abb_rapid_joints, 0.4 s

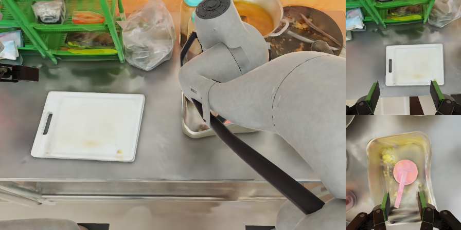R joints -43 -14 67 -138 -4 130 115, 444 -160 197, 6 -27 -96, -100 -2 -6, 52. L joints 4 -64 5 -160 1 126 11, 350 355 401, 49 1 -87, -4 -100 -3, 87. Camera 2 -10 924, 43 3 -90, 1 -100 -2
T_ROB_R: MoveAbsJ [-43.2,-13.8,67.3,-138.2,-3.6,130.0,115.4], vmax, fine, tool0;
T_ROB_R: g_MoveTo 52.1;
T_ROB_L: MoveAbsJ [4.2,-63.5,5.2,-160.2,1.5,125.8,10.7], vmax, fine, tool0;
T_ROB_L: g_MoveTo 87.3;

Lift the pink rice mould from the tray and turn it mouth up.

T_ROB_R: MoveAbsJ [-42.2,16.7,67.3,-129.6,-28.9,126.7,147.1], vmax, fine, tool0;
T_ROB_R: g_MoveTo 52.4;
